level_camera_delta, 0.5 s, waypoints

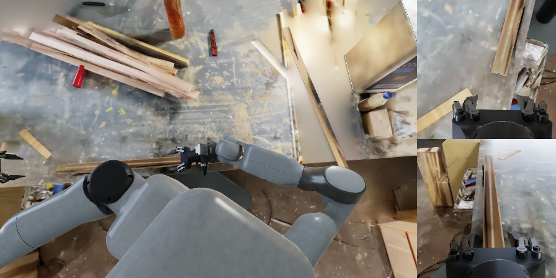R -173 903 135, -81 58 -7, -9 0 100, 63. L -732 811 98, 20 98 7, 33 0 -94, 72. Camera 972, 0 97 25, 100 0 0

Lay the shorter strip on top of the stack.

R505457502500501498501 L500500500500500500501
